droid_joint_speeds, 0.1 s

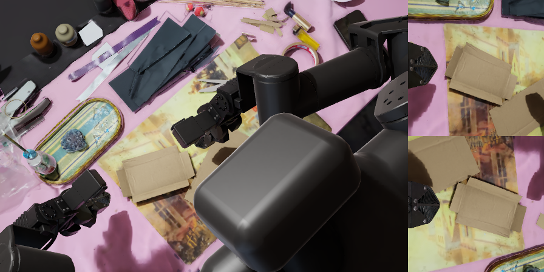R joints -23 -42 64 -137 9 77 48, 266 -50 88, 3 35 -94, 100 -7 1, 0. L joints -2 62 -33 -125 -5 35 -58, 295 197 85, 0 -43 -90, -100 0 0, 0. Camera 90 79 1204, 15 -12 -98, -63 -78 0

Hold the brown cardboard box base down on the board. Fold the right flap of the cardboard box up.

[-0.11, 0.07, 0.11, 0.09, 0.00, -0.01, 0.08, 1.00, -0.05, -0.01, -0.05, 0.02, -0.03, -0.02, -0.02, 1.00]
